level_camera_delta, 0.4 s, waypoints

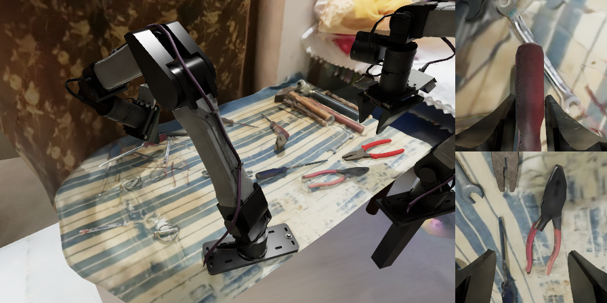R 378 373 584, 20 98 8, 35 0 -94, 54. L -215 457 630, 40 71 58, 84 -3 -55, 22. Camera 523, 0 63 78, 100 0 0

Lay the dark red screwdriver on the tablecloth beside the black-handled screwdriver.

R500500500500500500501 L663478554502549497478
